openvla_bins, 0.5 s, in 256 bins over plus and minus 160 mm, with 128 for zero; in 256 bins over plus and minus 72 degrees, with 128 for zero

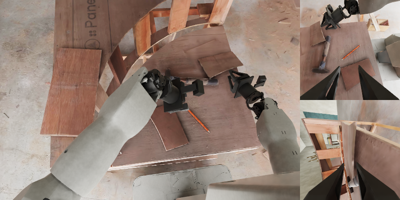R 359 -112 937, -37 -69 62, 7 65 76, 32. L 122 8 742, 59 27 76, 3 93 -36, 48. Camera 618, 7 -36 -93

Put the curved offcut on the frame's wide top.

130 124 127 128 128 128 90 173 155 181 134 132 196 143
